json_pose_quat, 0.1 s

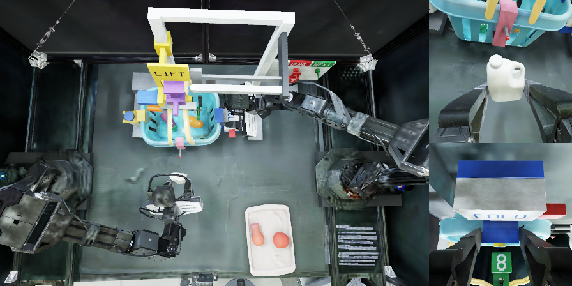R 192 -58 139, -1 77 -64, -100 -1 0, 43. L -4 77 113, 81 -9 -57, 6 -97 24, 39. Camera 1 -1 899, 14 -3 -99, 0 -100 3
{"right": {"position": [0.192, -0.058, 0.139], "rotation": [0.297, -0.643, 0.638, 0.303], "gripper": 0.043}, "left": {"position": [-0.004, 0.077, 0.113], "rotation": [0.092, 0.883, 0.082, 0.453], "gripper": 0.039}}

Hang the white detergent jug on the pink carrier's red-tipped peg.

{"right": {"position": [0.193, -0.064, 0.141], "rotation": [0.310, -0.631, 0.642, 0.306], "gripper": 0.000}, "left": {"gripper": 0.000}}
